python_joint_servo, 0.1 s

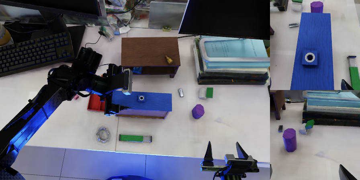R joints 5 1 1 -12 2 -3, 238 -295 95, 97 2 -23, 4 -100 6, 88. L joints -21 108 92 -48 44 57, 371 36 157, 4 -76 -65, -100 -4 -2, 88. Camera 145 -5 769, 37 3 -93, 7 -100 0
right.servo_j([0.085, 0.016, 0.024, -0.201, 0.033, -0.044])
right.gripper.move(0.088)
left.servo_j([-0.362, 1.878, 1.614, -0.834, 0.762, 0.998])
left.gripper.move(0.088)

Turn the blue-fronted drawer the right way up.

left.servo_j([-0.363, 1.876, 1.619, -0.857, 0.790, 1.008])
